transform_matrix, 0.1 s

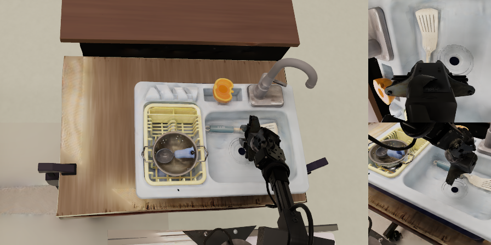R 287 -67 67, 51 -5 -86, -86 9 -51, 22. Camera 10 248 917, 34 -19 -92, -11 -98 16
matrix: -0.105 -0.857 0.505 0.287 -0.994 0.094 -0.048 -0.067 -0.006 -0.507 -0.862 0.067; gripper: 0.022

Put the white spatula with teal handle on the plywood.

matrix: -0.105 -0.852 0.512 0.294 -0.994 0.094 -0.047 -0.067 -0.008 -0.514 -0.858 0.063
